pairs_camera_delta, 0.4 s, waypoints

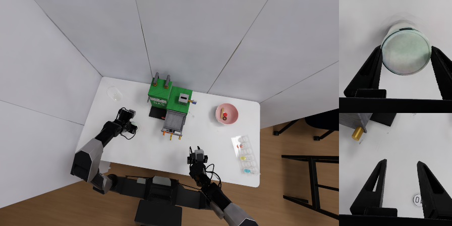R 142 202 791, -5 -64 77, 100 -7 1, 38. L -241 85 890, 10 4 99, 93 36 -10, 62. Camera 952, 0 -27 -96

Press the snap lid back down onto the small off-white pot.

R: position x=+0 y=-1 z=+0 rotation rx=+0.0 ry=-0.1 rz=+0.0 grip=+1 | L: position x=-2 y=-1 z=-10 rotation rx=-3.8 ry=-1.4 rz=+0.4 grip=-17
